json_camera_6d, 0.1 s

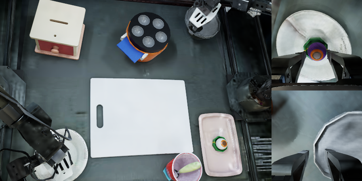R 226 -236 978, -24 32 92, 67 -63 39, 29. L -231 193 759, -22 31 93, -50 -85 17, 42. Camera 854, 23 -31 -92
{"right": {"position": [0.226, -0.236, 0.978], "rotation": [-0.702, -0.709, 0.063, 0.672, -0.630, 0.390], "gripper": 0.029}, "left": {"position": [-0.231, 0.193, 0.759], "rotation": [-0.837, 0.427, -0.342, -0.501, -0.850, 0.165], "gripper": 0.042}}

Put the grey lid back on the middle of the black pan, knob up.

{"right": {"position": [0.226, -0.234, 0.979], "rotation": [-0.702, -0.709, 0.065, 0.674, -0.632, 0.384], "gripper": 0.028}, "left": {"position": [-0.233, 0.192, 0.761], "rotation": [-0.837, 0.427, -0.342, -0.501, -0.850, 0.165], "gripper": 0.053}}
